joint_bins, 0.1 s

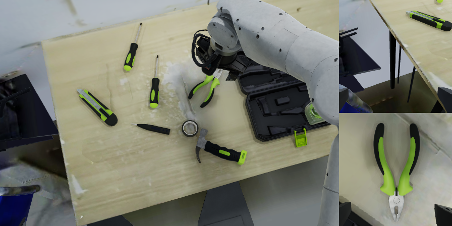R joints 21 -67 -57 -64 33 -17 56, 525 -221 117, 0 0 -100, 78 62 0, 74. L joints 122 -79 -152 -122 2 31 -82, 251 397 151, 74 -33 -58, -39 -92 2, 80. Camera 162 16 962, 30 -8 -95, -25 -97 0

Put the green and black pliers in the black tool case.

126 129 133 129 125 129 130 235 128 128 128 128 128 128 128 255
